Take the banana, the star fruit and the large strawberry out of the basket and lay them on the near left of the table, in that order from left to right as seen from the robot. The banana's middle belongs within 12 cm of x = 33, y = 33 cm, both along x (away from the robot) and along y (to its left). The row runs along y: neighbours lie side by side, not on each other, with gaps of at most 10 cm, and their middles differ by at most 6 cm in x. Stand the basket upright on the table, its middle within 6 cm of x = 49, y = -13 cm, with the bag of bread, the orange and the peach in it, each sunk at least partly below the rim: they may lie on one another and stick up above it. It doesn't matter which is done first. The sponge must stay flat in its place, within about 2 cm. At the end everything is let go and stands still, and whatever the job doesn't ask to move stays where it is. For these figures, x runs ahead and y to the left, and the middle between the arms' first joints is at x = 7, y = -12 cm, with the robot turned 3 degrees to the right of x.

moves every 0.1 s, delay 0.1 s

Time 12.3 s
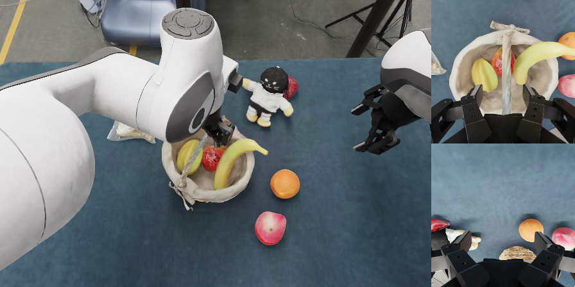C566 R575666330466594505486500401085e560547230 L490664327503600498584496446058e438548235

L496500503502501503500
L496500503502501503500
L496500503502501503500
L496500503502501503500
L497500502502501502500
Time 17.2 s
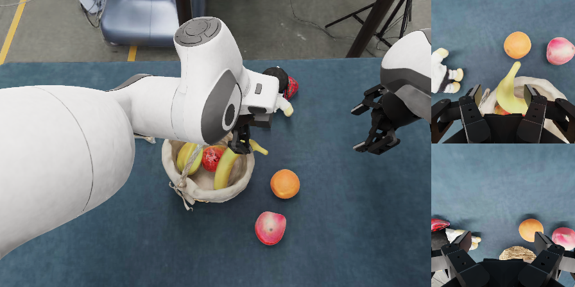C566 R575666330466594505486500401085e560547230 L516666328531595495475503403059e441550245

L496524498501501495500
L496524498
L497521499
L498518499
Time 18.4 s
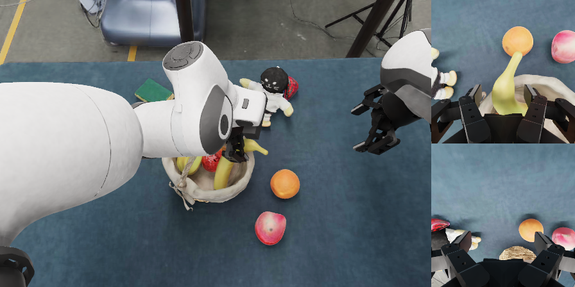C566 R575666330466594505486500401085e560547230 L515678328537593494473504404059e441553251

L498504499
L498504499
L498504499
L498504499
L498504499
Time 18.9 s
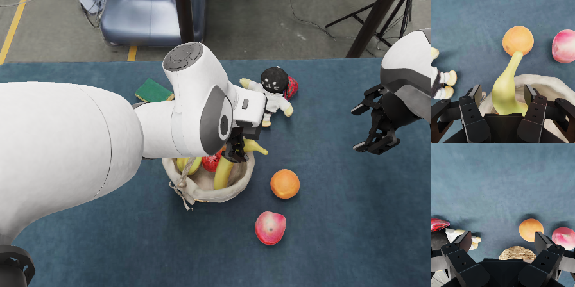C566 R575666330466594505486500401085e560547230 L515678328537593495473505404059e441553251

L498503498
hold
hold
hold
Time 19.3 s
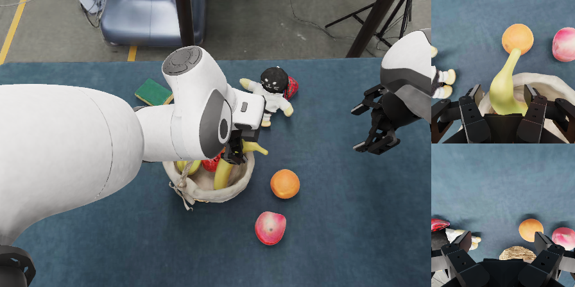C566 R575666330466594505486500401085e560547230 L514679328537593495473505404059e441553251

L501499501500500500460
L501499501500500500460
L501499501500500500460
L501499501500500500460
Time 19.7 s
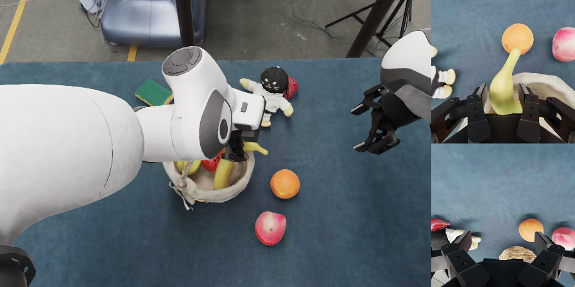C566 R575666330466594505486500401085e560547230 L514679328537593495473505404031e441553251

L501499501500500500469
L501499500500500500471
L501499500500500500471
L501499501500500500471
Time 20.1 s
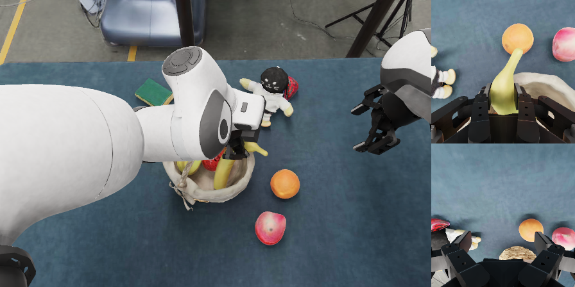C566 R575666330466594505486500401085e560547230 L514679328537593495473506404029e441553251

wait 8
L500492500
L500486499
L499474498499499500490
L498464496
L495457494499498507490
L492453493499497512490
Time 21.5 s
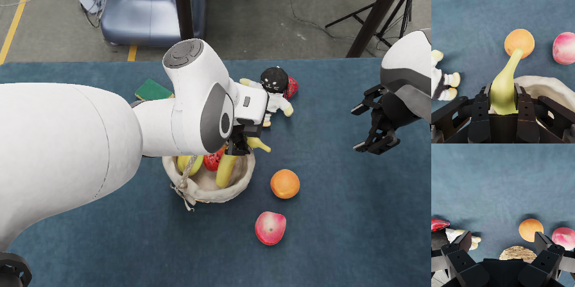C566 R575666330466594505486500401085e560547230 L516675329537593495473506404029e441552249

L490439491496492513490
L490426489493488510490
L480421480488480509490
L468421473484473510490
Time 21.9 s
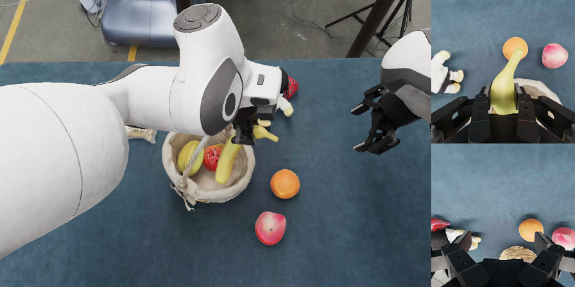C566 R575666330466594505486500401085e560547230 L517658327531595492479498402029e440549241

L441452467482470511490
L420483464481469511490
L405514466483472510490
L399533467485475509490
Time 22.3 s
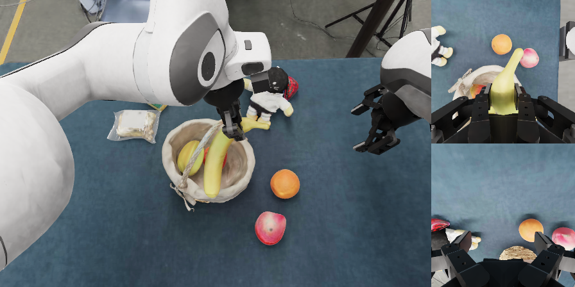C566 R575666330466594505486500401085e560547230 L504643321526595483506481402029e436547229

L399540469487478508490
L401539470488480507490
L402536472490483507490
L401533475491486508490
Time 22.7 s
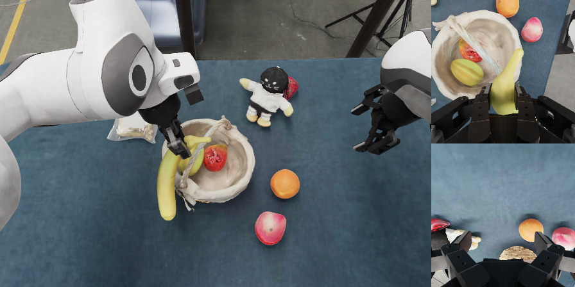C566 R575666330466594505486500401085e560547230 L472656315525593474531467411029e433546225

L401531477492488508490
L402529479493489507490
L402529482493489507490
L403531485493490506490
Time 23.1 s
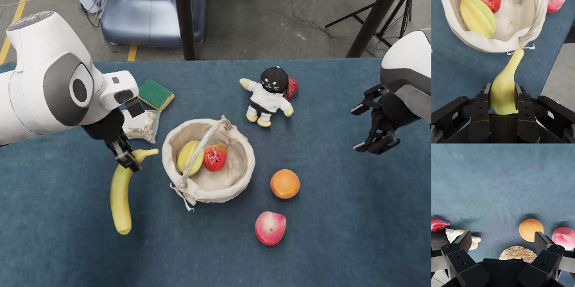C566 R575666330466594505486500401085e560547230 L447664312523593471543464417029e431546226

L403534489492490506490
L404537492492490506490
L405538495491491506490
L405537498491491506490
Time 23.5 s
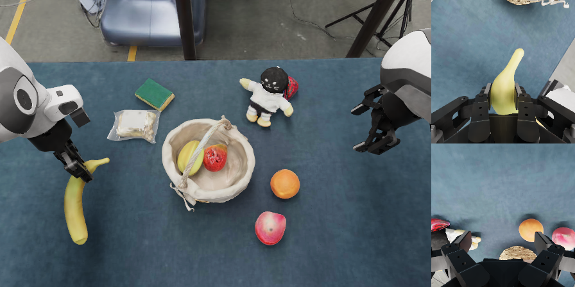C566 R575666330466594505486500401085e560547230 L419673309521592468554462425029e426547232

L404536501491491506490
L403537502491490506490
L403539503490490507490
L403541503489489507490
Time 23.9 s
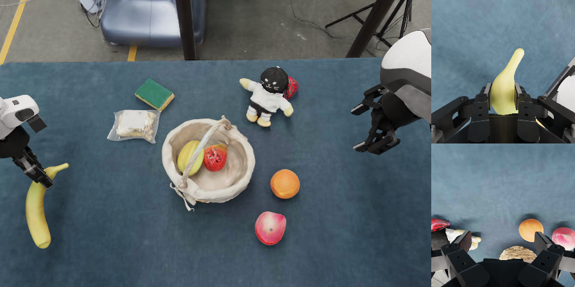C566 R575666330466594505486500401085e560547230 L391682309521591465564460434029e418551246

L411546504488488508490
L418550504487487510490
L441552503488489509490
L461551502490491509490
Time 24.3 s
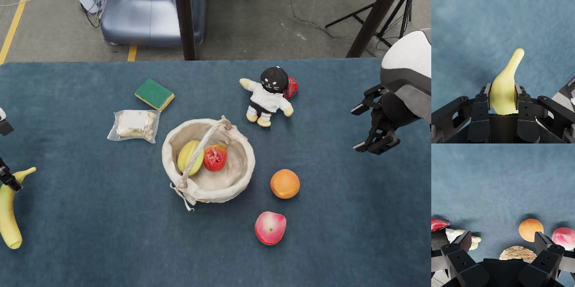C566 R575666330466594505486500401085e560547230 L367695311520589460574459447029e407559261

L480541501492494507490
L489529499495497505490
L492514498496498504490
L494503498497499504490
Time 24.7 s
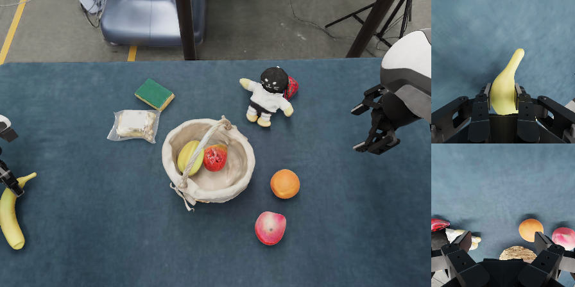C566 R575666330466594505486500401085e560547230 L361708311520587456578459453029e401568272

L494497499498499504525
L495497498498499504525
L495497497498499503525
L496497496498499503519
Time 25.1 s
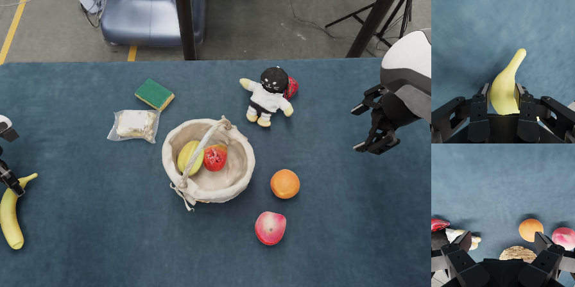C566 R575666330466594505486500401085e560547230 L360709312519587456578459453040e401569272

L496497496498499503507
L496497496498499503500
L496497496498499503500
L496497496498499503500
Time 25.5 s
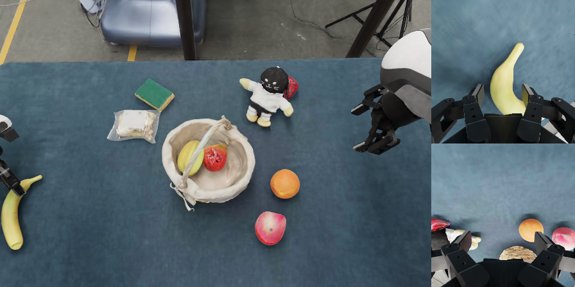C566 R575666330466594505486500401085e560547230 L360709312519588456579459453053e401569272

L496497496498499503500
L497498497498500502500
L498498497
L499498498
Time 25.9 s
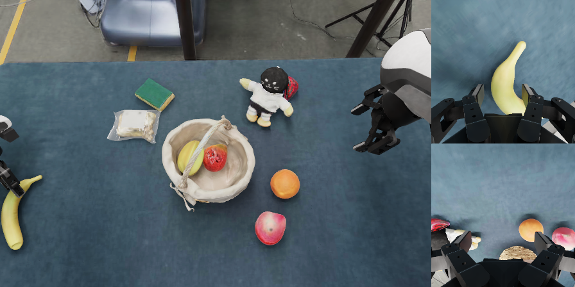C566 R575666330466594505486500401085e560547230 L360709312518587455580460455053e401569272

L499498498
L499498498
L499498498
L499498498
L500498498
L500498498
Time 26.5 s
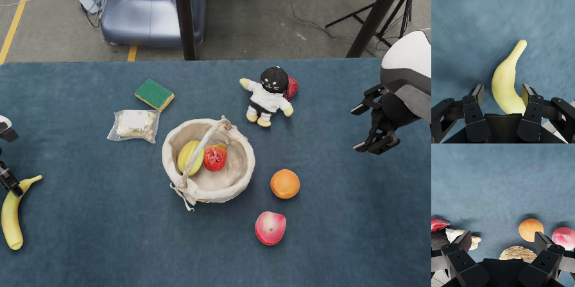C566 R575666330466594505486500401085e560547230 L359709311517587454580460454053e401569273

L501498499
hold
hold
L500493502
L498488505
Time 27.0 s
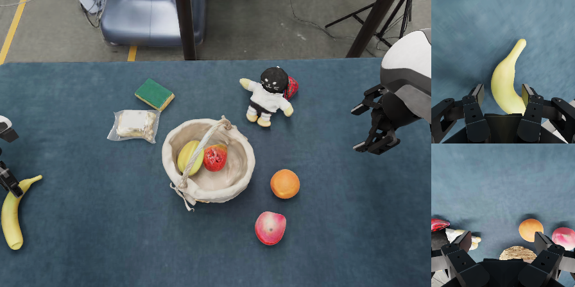C566 R575666330466594505486500401085e560547230 L359709311517587454580460455053e401569273

L496473513502502500493
L495459520503504500493
L513448520508513498493
L531442518513521497500
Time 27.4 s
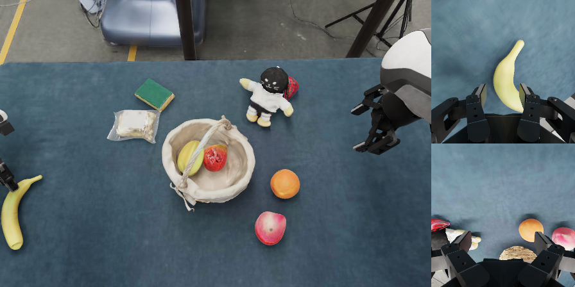C566 R575666330466594505486500401085e560547230 L358702315516587454579461453046e403567271

L558444510515526496500
L579448499515527496500
L591455491514526497500
L594461485514525497500
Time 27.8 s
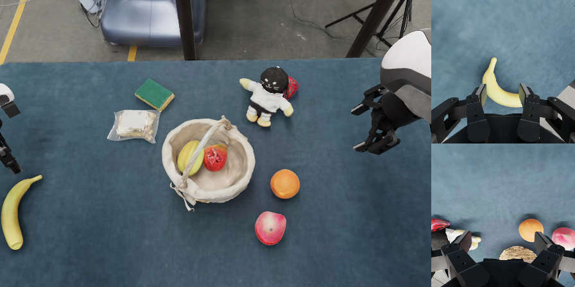C566 R575666330466594505486500401085e560547230 L372686321509592461566465433046e411558260

L593465483513523498500
L591468482512522499500
L590469483512521499500
L590469485511520499500
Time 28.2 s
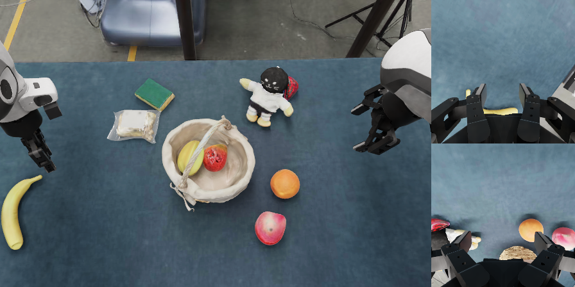C566 R575666330466594505486500401085e560547230 L400675319502595468548471417046e422549242

L591470487511518499500
L591470488511517498500
L591471488510517499500
L591471487509517499500
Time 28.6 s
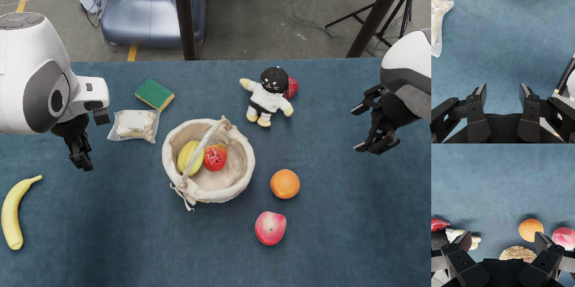C566 R575666330466594505486500401085e560547230 L427666317496597477529479407046e429546227

L590472487508517500500
L590472488507518500500
L590474490507519500500
L591474493507521501500
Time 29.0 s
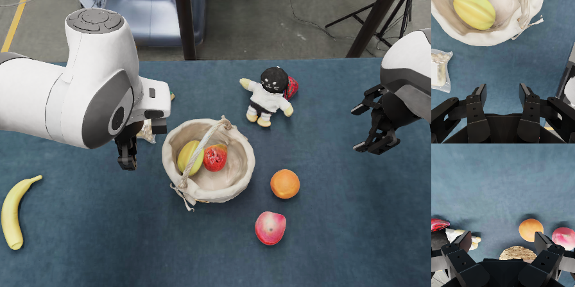C566 R575666330466594505486500401085e560547230 L454658314489598486510487401046e432546217

L592479496506524502500
L593483499506527504500
L581503504505531507500
L570523509505534509500
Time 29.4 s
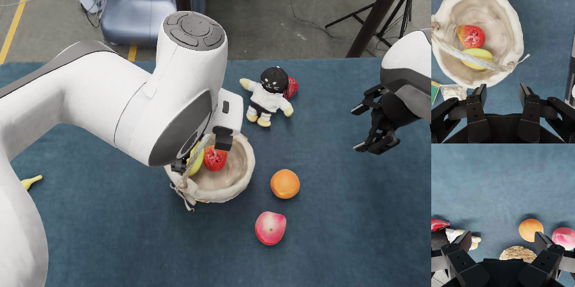C566 R575666330466594505486500401085e560547230 L481650312483599499485496401046e435547216

L548543512502530508500
L531556513500525507500
L516552511499517504500
L509542509498511502500
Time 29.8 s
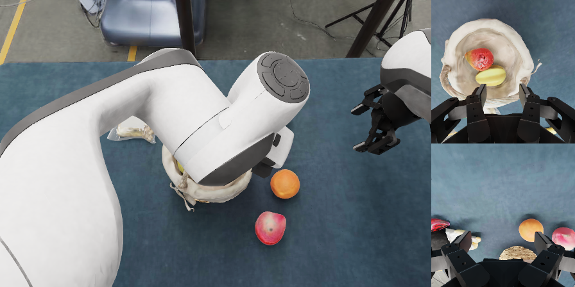C566 R575666330466594505486500401085e560547230 L495658313474596510456498410046e439547225

L506526506499506500500
L505513504500504499500
L504505503
L504502503
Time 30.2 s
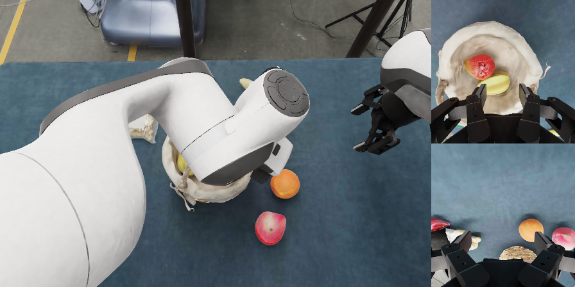C566 R575666330466594505486500401085e560547230 L496666314473596510451495413046e441548232

L504502502
L504503502
L503503502
L503503502
L503503502
L503503502
L503503502
L503503501
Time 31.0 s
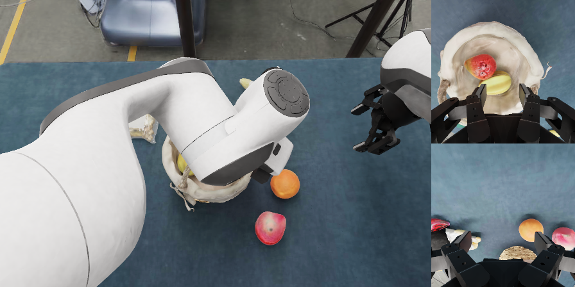C566 R575666330466594505486500401085e560547230 L496666315473596511450496413046e441548232

L501503500
L500503500
L499503500
L498503501
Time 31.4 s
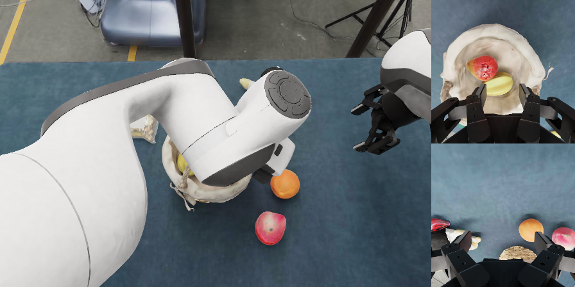C566 R575666330466594505486500401085e560547230 L497666315474596512450497414046e441548232

L498503501
L498503501499500500521
L498503500499500500521
L499503500499500500520
L499503500499500500509
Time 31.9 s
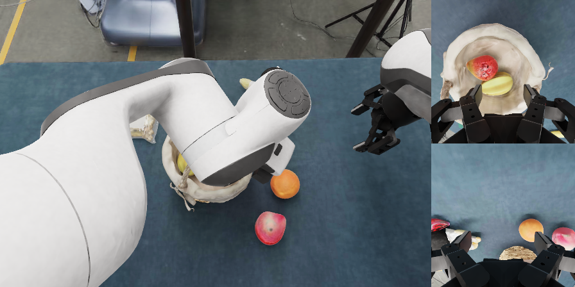C566 R575666330466594505486500401085e560547230 L497666315474596512450497414063e441548232

L499503500
L499503500
L499503500
L499503500
L499503500
